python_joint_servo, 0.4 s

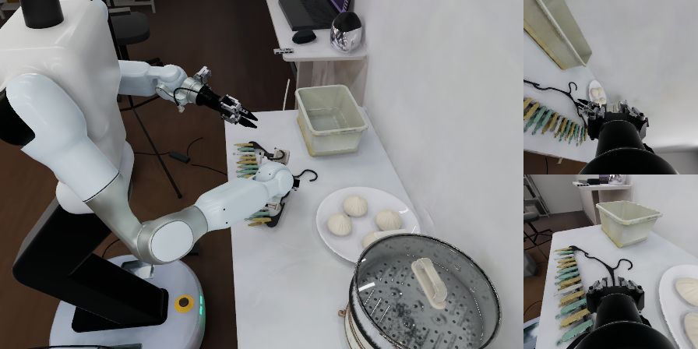R joints -27 72 -22 69 14 -30 -34, 550 84 32, 29 67 -69, 92 -39 0, 33. L joints 91 -60 -31 -126 -98 20 -10, 437 128 253, 82 -53 -24, 2 -39 92, 43. Camera 357 -862 974, 8 72 -69, 99 -11 0
right.servo_j([-0.469, 1.252, -0.391, 1.211, 0.248, -0.522, -0.589])
right.gripper.move(0.033)
left.servo_j([1.585, -1.040, -0.541, -2.194, -1.706, 0.341, -0.167])
left.gripper.move(0.043)

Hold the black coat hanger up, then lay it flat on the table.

right.servo_j([-0.474, 1.243, -0.411, 1.198, 0.274, -0.498, -0.564])
right.gripper.move(0.032)
left.gripper.move(0.042)
